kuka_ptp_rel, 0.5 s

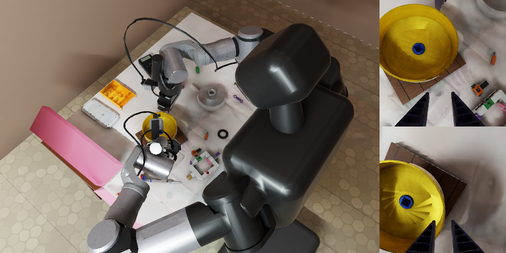R joints -76 -33 58 -77 -69 84 -46, 448 -58 123, 15 10 -98, 23 -97 -7, 21. L joints -52 69 -65 -125 53 40 59, 353 61 130, 34 -57 -75, -75 -64 14, 30. Camera -42 415 1153, 32 -39 -86, -78 -62 -1

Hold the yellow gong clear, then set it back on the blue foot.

R: PTP_REL {A1 0.06, A2 -0.22, A3 -0.03, A4 -0.30, A5 -0.07, A6 0.02, A7 0.06}
R: GRIP(20.4)
L: PTP_REL {A1 4.09, A2 -8.93, A3 -4.21, A4 4.54, A5 -9.21, A6 -7.05, A7 6.42}
L: GRIP(28.7)
